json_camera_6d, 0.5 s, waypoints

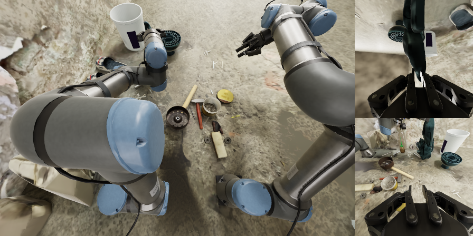R 335 -355 702, -74 31 59, -7 -92 39, 33. L -135 -437 648, -20 -73 65, -97 22 -6, 18. Camera 769, 0 -40 -92
{"right": {"position": [0.335, -0.355, 0.702], "rotation": [-0.665, -0.251, -0.703, -0.071, -0.916, 0.394], "gripper": 0.033}, "left": {"position": [-0.135, -0.437, 0.648], "rotation": [0.103, 0.646, 0.756, -0.974, 0.221, -0.057], "gripper": 0.018}}

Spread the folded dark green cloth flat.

{"right": {"position": [0.335, -0.355, 0.702], "rotation": [-0.665, -0.251, -0.703, -0.071, -0.916, 0.394], "gripper": 0.033}, "left": {"position": [-0.114, -0.433, 0.666], "rotation": [0.112, 0.656, 0.747, -0.973, 0.225, -0.052], "gripper": 0.000}}
